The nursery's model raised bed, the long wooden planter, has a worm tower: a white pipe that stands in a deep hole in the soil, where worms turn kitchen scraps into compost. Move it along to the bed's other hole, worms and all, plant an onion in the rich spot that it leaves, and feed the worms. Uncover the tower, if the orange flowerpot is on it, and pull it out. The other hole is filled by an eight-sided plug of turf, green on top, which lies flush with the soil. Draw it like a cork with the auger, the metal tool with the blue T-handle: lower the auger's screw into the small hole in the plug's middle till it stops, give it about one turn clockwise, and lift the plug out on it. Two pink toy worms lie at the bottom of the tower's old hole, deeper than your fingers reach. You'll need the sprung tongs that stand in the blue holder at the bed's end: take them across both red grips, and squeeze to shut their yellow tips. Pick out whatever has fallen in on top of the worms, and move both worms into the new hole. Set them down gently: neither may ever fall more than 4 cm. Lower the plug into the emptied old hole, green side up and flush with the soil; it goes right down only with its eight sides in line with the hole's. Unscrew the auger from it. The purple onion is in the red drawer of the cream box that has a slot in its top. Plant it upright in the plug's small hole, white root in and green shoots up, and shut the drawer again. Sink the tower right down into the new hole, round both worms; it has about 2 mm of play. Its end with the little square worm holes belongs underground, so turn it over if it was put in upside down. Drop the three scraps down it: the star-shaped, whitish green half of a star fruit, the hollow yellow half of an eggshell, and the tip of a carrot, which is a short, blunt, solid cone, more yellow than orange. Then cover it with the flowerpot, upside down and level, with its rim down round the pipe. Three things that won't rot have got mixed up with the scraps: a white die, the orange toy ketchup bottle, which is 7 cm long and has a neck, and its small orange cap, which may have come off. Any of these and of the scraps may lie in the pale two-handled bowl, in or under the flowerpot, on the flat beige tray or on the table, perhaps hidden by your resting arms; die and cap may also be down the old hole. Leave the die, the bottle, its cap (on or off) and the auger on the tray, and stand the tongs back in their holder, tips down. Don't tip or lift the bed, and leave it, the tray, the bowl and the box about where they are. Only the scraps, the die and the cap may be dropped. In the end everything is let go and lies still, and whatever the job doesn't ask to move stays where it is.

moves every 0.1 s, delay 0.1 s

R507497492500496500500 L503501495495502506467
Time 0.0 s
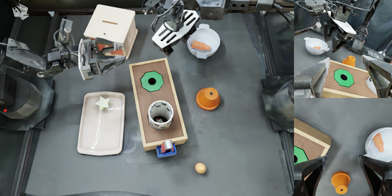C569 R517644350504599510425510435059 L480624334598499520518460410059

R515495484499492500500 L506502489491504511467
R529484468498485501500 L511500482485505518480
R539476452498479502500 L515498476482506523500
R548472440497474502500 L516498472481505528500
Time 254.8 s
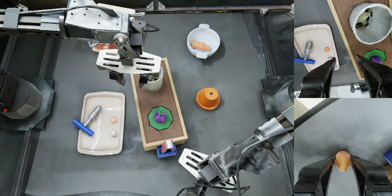C569 R534674257499600500585501447026 L481638312499600500598500481037

R501489501 L441541483500521499500
R501479501 L439544482500521500500
R502457509499503501490 L441543482500521500500
R502438516498505502490 L443542483500521500500
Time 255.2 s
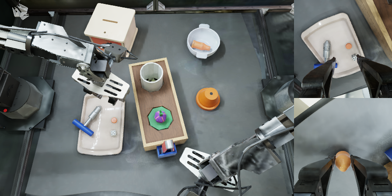C569 R535671258501600502585500447026 L462651306501600499590499456037

R504428527498509502490 L456533488500516500500
R505425536499512502490 L468525491500511501500
R498428544499515502490 L482514495500506501500
R493434551499517502490 L490509497501503501500
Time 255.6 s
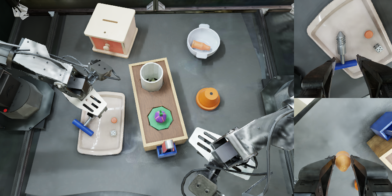C569 R538649267501600501579500439026 L448661302501600499581499441037

R477449558499521502490 L494505499
R465461561499523502490 L496504499
R454476562499524502490 L496504500
R448489561499525501490 L496504499
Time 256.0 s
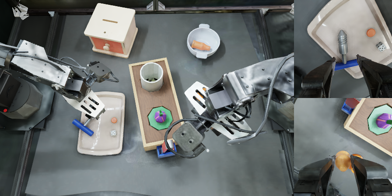C569 R531633287500600501563501422026 L447661302501600499580499440037

R446496560499525500490 L497504499
R445497560499524500490 L496504499
R446496558499523501490 L496504499
R448496557500523501490 L496504499
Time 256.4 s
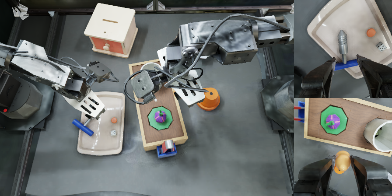C569 R513632308500600501537500407026 L447661302501600499580499440037

R458499546500519501490 L496504500
R468502536500514501490 L496504499
R481508522500508501490 L496504500
R490511512500504502490 L497504499
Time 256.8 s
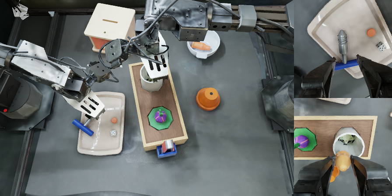C569 R499634323501600501517500401026 L447661302501600499580499440037

R495506505 L496504500
R498501504 L496504500
R500499503 L496504500
R500498504 L496504500
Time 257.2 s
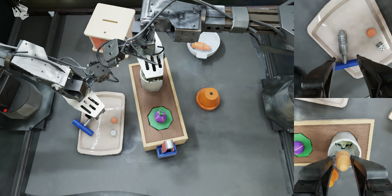C569 R497637324500600501515501401026 L447661302501600499580499440037

R500498503 L496504500
R501498503 L496504500
R501498503 L496504500
R500498503 L498503499
R500497504 L498503499
R500497503 L499502500
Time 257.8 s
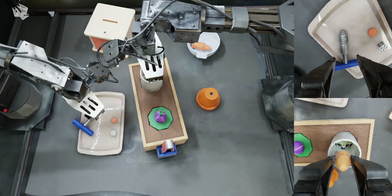C569 R498637324500600501515501401026 L447662302501600500580499440037

R501497504
R500498503 L499502500
R500497504
R500497504
R501498503
R500497504
R500497503
R495496503
R491496503
R487495503
R486493503
